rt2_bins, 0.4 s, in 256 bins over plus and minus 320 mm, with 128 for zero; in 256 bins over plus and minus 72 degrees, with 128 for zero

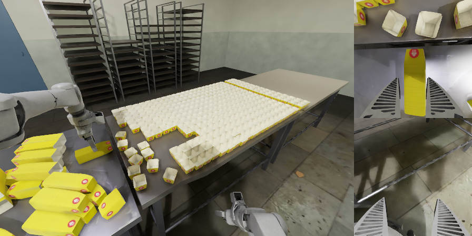R 421 -235 -224, 48 0 -88, -2 -100 -1, 119. L 643 507 76, 16 10 -98, -83 -52 -19, 68. Base. Camera 42 27 631, 84 1 -54, 0 -100 -2

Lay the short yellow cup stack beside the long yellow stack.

0 128 128 128 128 128 128 2 123 127 130 129 130 116 111 128 128 128
